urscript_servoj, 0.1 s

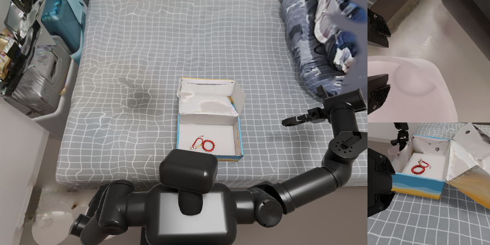R joints 62 -111 -50 -56 -59 62 94, 392 -495 819, 6 71 -70, 14 -70 -70, 0. L joints 18 34 -8 -62 -92 -33 -38, 58 447 271, -15 11 -98, -74 65 18, 45. Camera -35 31 1757, 42 -2 -91, -2 -100 2
servoj([1.0886, -1.9419, -0.8794, -0.9696, -1.0283, 1.0809, 1.6347]) # right
rq_move(255) # right
servoj([0.3129, 0.5963, -0.1332, -1.0885, -1.6115, -0.5682, -0.6560]) # left
rq_move(117) # left

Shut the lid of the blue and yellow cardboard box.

rq_move(254) # right
servoj([0.4844, 0.6523, -0.0144, -1.3749, -1.4770, -0.5974, -0.8298]) # left
rq_move(115) # left
